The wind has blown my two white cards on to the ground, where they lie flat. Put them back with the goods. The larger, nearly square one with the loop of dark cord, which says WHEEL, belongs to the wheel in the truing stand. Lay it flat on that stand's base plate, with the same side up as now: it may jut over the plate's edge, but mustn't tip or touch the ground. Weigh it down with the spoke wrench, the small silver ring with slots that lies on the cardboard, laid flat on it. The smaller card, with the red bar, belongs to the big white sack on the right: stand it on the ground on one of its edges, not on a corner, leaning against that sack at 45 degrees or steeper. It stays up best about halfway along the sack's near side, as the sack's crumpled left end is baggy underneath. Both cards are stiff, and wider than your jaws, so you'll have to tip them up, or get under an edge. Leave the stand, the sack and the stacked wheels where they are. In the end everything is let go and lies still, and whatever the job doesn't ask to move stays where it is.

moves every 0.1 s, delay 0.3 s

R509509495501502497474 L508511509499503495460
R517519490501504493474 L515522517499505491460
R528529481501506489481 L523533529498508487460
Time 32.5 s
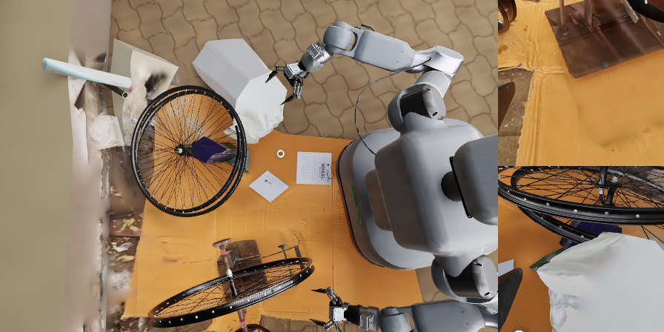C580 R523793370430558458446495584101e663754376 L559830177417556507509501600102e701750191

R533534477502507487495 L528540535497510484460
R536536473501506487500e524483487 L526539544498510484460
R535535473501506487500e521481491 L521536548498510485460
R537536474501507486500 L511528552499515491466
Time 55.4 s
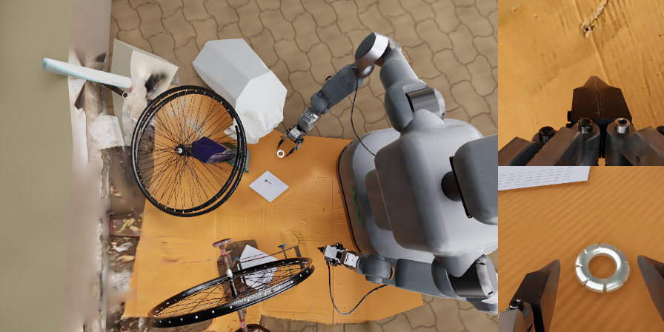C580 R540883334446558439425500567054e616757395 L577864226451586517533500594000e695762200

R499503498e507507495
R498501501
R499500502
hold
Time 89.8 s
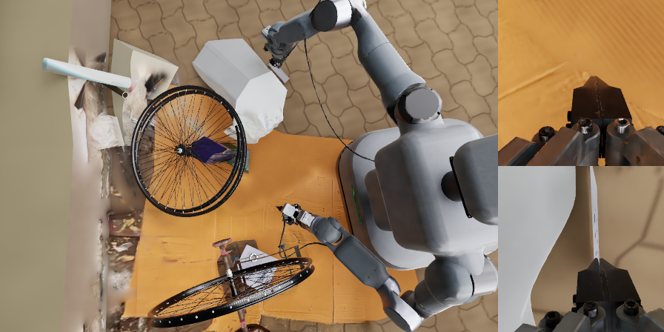C580 R538864434508600505577490563001e571711402 L533867270444576532549500587000e636784183

R498500499498500501540
R496500498497500503540
R495499499497500505532
R495499498496501506513
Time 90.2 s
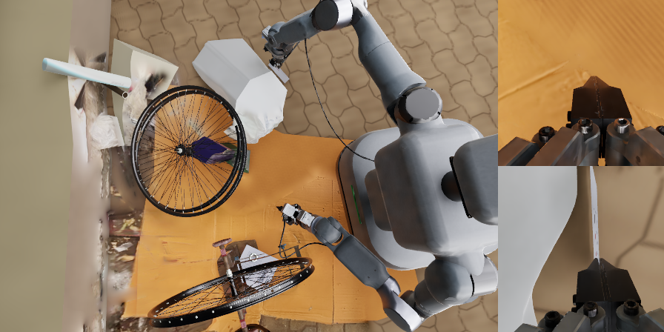C580 R538864433507600505577491563005e572711402 L533867270444576532549500587000e636784183

R496500496495501506500
R496500496495500506500
R496496498496500505500
R497493499498500503500
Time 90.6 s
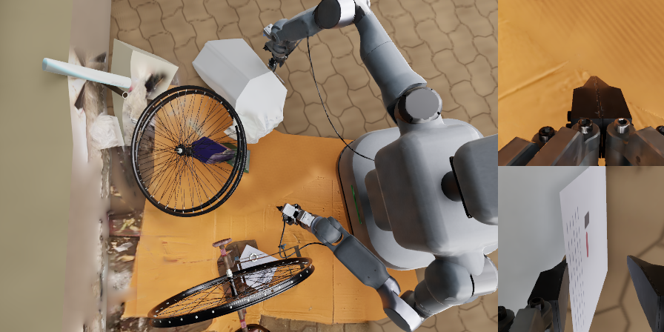C580 R536863432501600500578499563040e574711403 L533867270444576532549500587000e636784183

R497490499e503491502
R497488497498500502500e505490503
R502482501
R506477504498501502500
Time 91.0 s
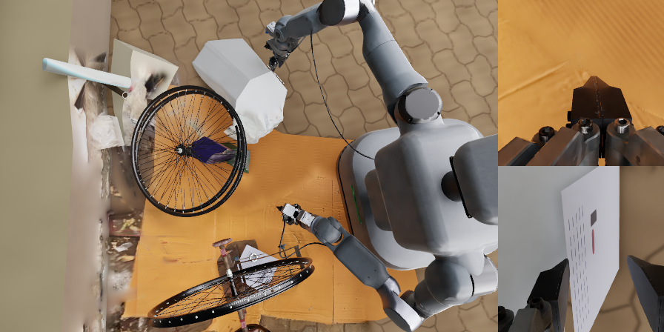C580 R535861431494600494577508563040e578709405 L533867270444576532549500587000e636784183

R513478509498501502500
R518482514498500502500
R518485515
R509490509
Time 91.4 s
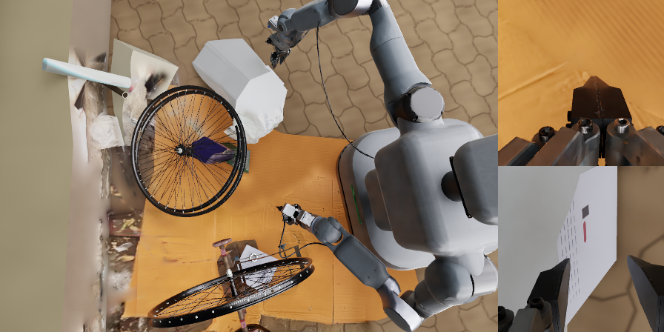C580 R537854433492599493577511563040e586705408 L533867270444576532549500587000e636784183

R506492506499501502500
R507491506
R510492508
R506494505
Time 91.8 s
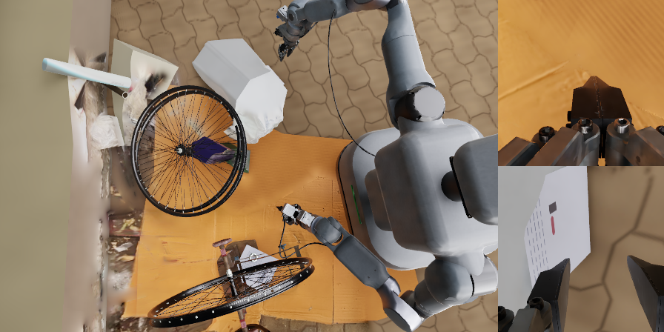C580 R543849438491599491577513563040e599705411 L533867270444576532549500587000e636784183

R503495504499500501500
R506496504
R506497505
R505497504
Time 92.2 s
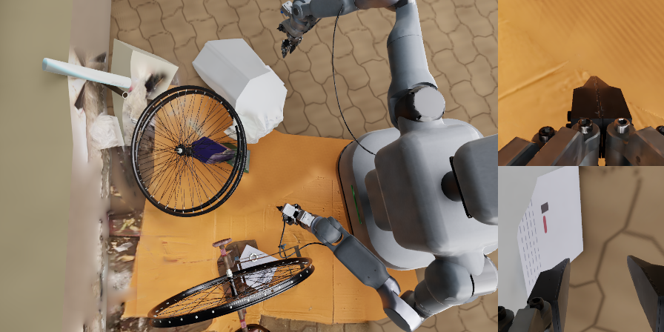C580 R546846441489599491577514562040e605705412 L533867270444576532549500587000e636784183

R505497504
R505497504499500501500
R504498503
R504499504
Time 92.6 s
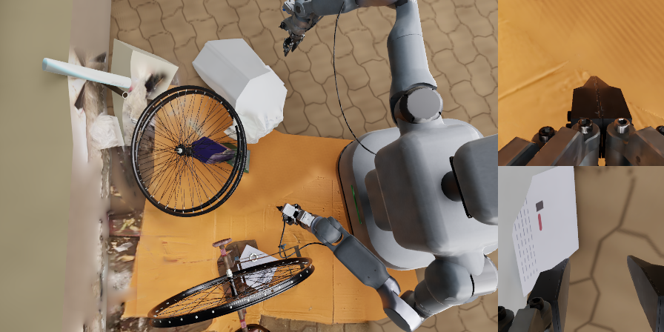C580 R548844442489599490577514562040e605703412 L533867270444576532549500587000e636784183

R501499502
hold
hold
hold
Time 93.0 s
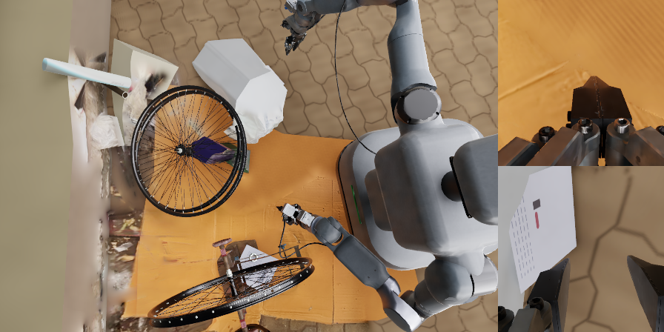C580 R550844443489599489577516562040e604702411 L533867270444576532549500587000e636784183

hold
hold
hold
hold
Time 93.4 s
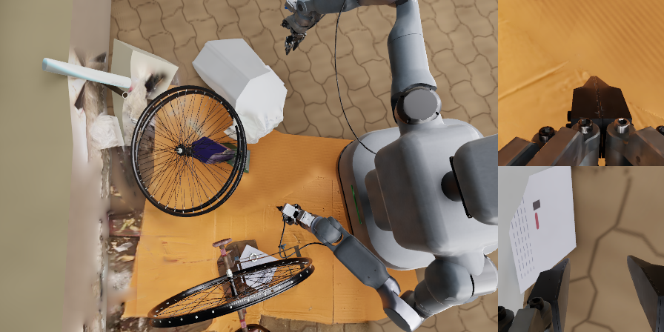C580 R549844443488599489577516562040e604702411 L533867270444576532549500587000e636784183

hold
hold
hold
hold
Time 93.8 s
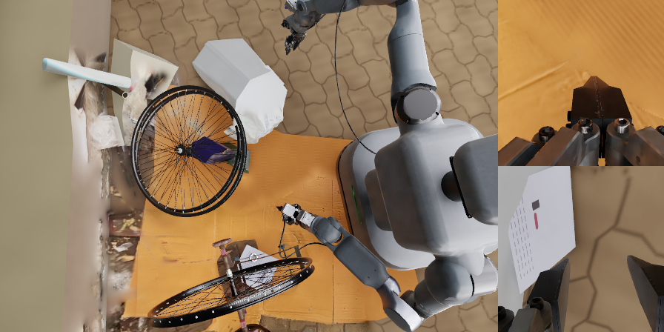C580 R550844443489599489577516562040e604702411 L533867270444576532549500587000e636784183

hold
hold
hold
hold
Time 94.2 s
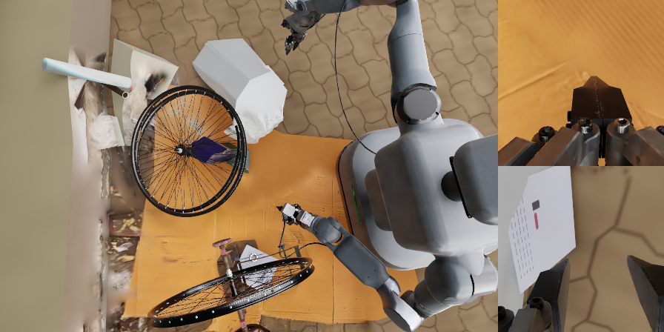C580 R550844443489599489577516562040e604702411 L533867270444576532549500587000e636784183

done
